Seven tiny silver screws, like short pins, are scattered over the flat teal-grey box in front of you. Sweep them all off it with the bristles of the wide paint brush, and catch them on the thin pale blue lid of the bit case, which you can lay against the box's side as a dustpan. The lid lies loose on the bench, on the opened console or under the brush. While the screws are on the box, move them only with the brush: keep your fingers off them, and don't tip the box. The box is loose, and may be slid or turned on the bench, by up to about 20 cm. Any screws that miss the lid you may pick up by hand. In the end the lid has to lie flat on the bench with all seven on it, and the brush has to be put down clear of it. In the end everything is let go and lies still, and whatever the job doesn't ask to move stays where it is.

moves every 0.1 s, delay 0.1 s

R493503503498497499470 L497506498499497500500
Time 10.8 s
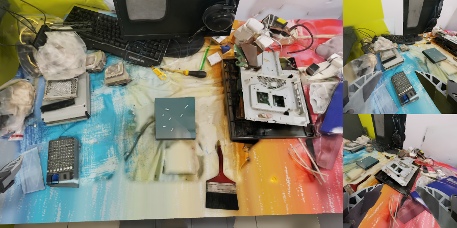C568 R629632289459558570585497553079e612615184 L397634280524558578595501470079e419630167

R487505506497493498470 L495511495498495501500
R472511513494485495483 L491523490496489501500
R462516518491480493500 L487533486494485501500
R449520521489473490500e526470533 L485543481493481500500
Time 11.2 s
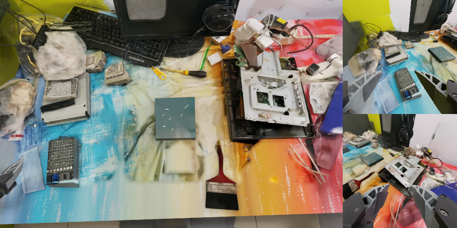C568 R619636294451566557574496567050e617610190 L392642276510562578599502485079e427632165

R442524521489468488500e527466544 L482549479491477499500e537504486
R440527516490464487500 L482552478491476498500e535506491
R442527512491462486500 L483554477491476498500
R447525506493462485500 L486555481493479497500
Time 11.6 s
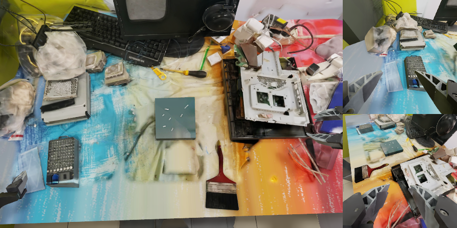C568 R598644300445580526538496592050e624599206 L384661267487571569599502517079e439635162

R450524501496462485500 L490554486494482496500
R454524495498462487500 L495550491496488496500
R456523491499461488500 L501544498499495497500e512505503
R460522485501461489500 L502532500e505500499
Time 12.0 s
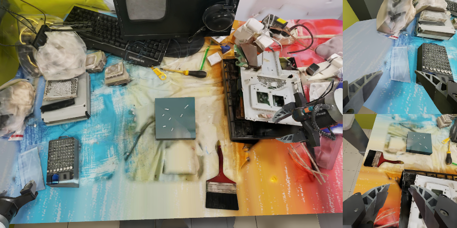C568 R578654300458591495483497598050e626589227 L379681262474576560592501538079e449641165

R462521482503461489500 L504523499
R465520478504461491500 L503511499
R466519476504460492500 L502504499
R467520475505461493500
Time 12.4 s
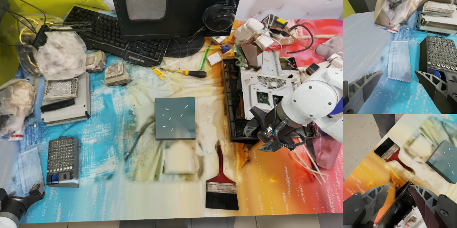C568 R564662293479596483431498573050e623584241 L380689262475577559592500539079e450641165

R466520475506461494500e486484531
R468519475506463496500e484482530
R472516478507464496500 Le496494495
R478520482506472497500 Le495494494
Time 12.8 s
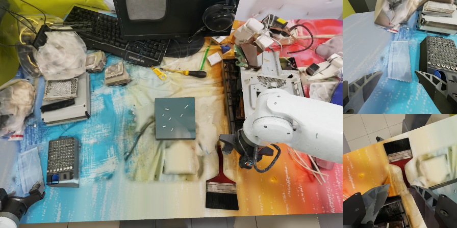C568 R551670284496599487403499526050e617579253 L380689262475577559592500539079e450641165

R482525484503480499500
R491524489500490499500
R497521493499496499500e489497514
R500512498e493494508
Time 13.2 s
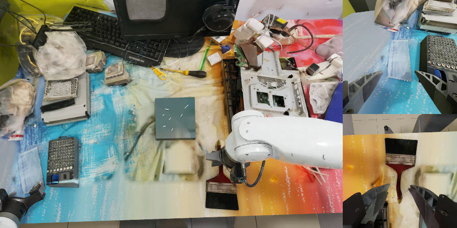C568 R545679279500600491400500502050e612579261 L380689261475577559592500539079e449640164

R502503500
hold
hold
hold
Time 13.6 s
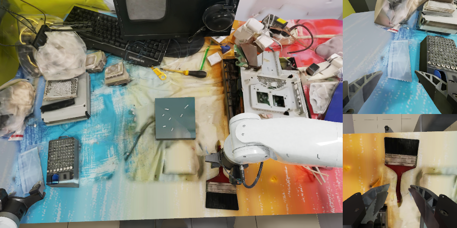C568 R545681279501600491400501501050e610578263 L380689261475577559592500539079e449639164

R500505500 L500506499
R501510500 L501511498
R502520497 L501515497
R501526497e490500513 L501515497
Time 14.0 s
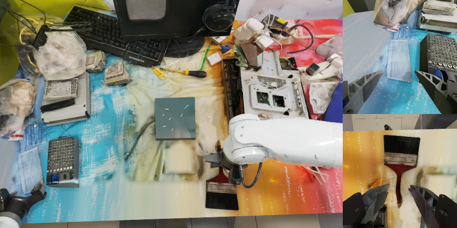C568 R545685280500600492400500501050e609579265 L380692262475576560592500539079e450639164

R501527495e487497515 L500510498
R503523498 L500504499
R502519498
R501516498 Le498495496
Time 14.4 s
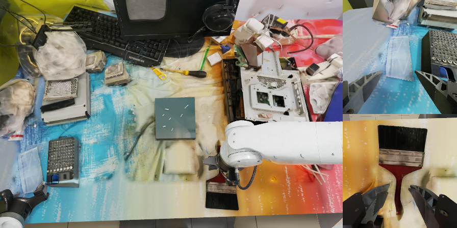C568 R545694279500600492400500501050e605580269 L380694261475577559592500539079e450639164

R501509498499500500460e491494508 Le498495496
R501503498500500500460e493491506 L500502498
R502499501501499500464
R500500500500499500475
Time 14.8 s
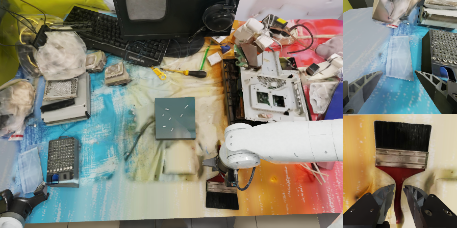C568 R545696278500600491400500501026e603579271 L380694261475577559592500539079e449639163

R500500500500500500475
R500500500500500500475
hold
hold
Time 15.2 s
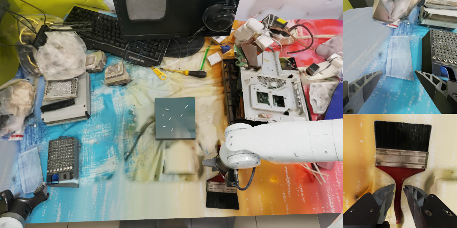C568 R546696278500600492400500501026e603579271 L380694261475577559592500539079e449639163

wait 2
L500501500500500501500
L501502500
L501503500
L501503500
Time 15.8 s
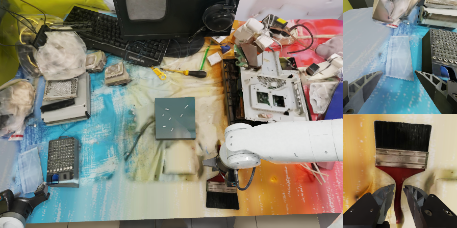C568 R546696278500600492400500501026e603579271 L380695261475576559592500539079e449639163

L500503500
L500503500
L500503500
L500502500
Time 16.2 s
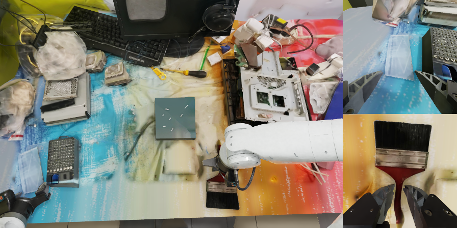C568 R546696278500600492400500501026e603579271 L381696261475577559592500539079e449638163

L500503500e497496497
L500503500e497496496
L500504499
L500503500
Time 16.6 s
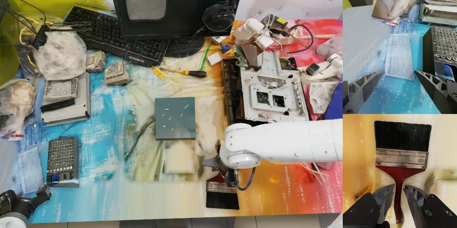C568 R546696278500600492400500501026e603579271 L381697261474576559592500539079e448638162

L500502500
L500500500
hold
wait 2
L500500500500500500460
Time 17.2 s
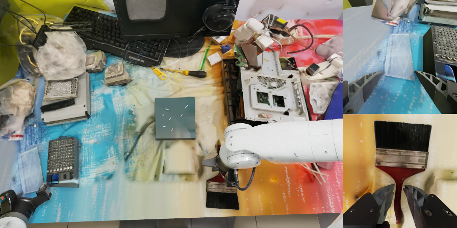C568 R546696278500600491400500501026e603579271 L381697261474576559592500539079e448638162

L500500500500500500460
L500500500500500500460
L500500500500500500460
L500500500500500500460
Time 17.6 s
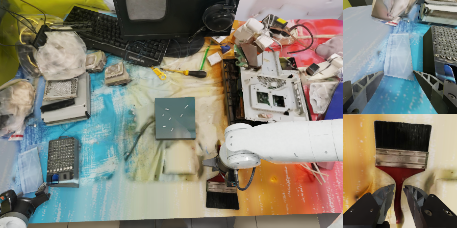C568 R546696278500600491400500501026e603579271 L381697261475576559592500539070e448638162

R500492500 L499493500
R500484500 L499485499
R499467505 L497468500
R498454508e507473483 L497455500
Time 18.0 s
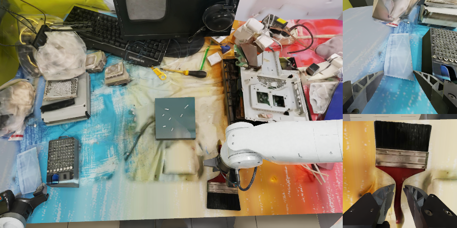C568 R546692278500600490400500500026e604576269 L381693261475577559592500539070e447637162

R490449527506500500490e500471489 L504454508501508502490
R485450543509500500490 L513459515501514502490e471478489
R479463556510500500490 L529476526500523501490e457472492
R477476565511500499490 L541490535500532501490
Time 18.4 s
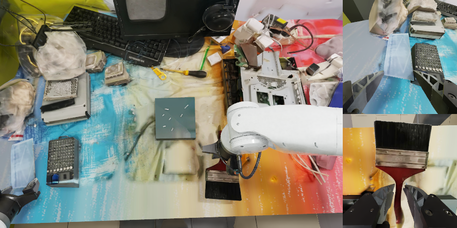C568 R541673288500600497400500501026e603567267 L385677265484576563597500525070e439631160

R476484566511500499490 L550498540500536500490
R475487564511500499490 L550501540499536501490
R475489564510500499490 L552502541499537500490
R474489564510500499490 L551501542499537500490
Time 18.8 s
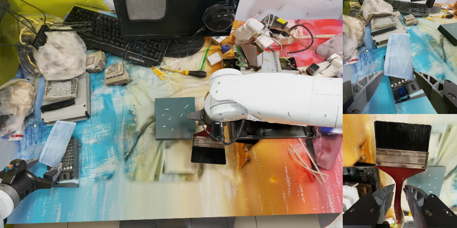C568 R531666315501599512400501501026e592563275 L405675283516576563597501474070e415622166

R475490564511500499490 L553501537500536500490
R474491564511500499490e467510520 L557501533500536500490
R474493564510500499490e465513519 L561502523500534500490
R474494563510500500490 L563502516500533500490
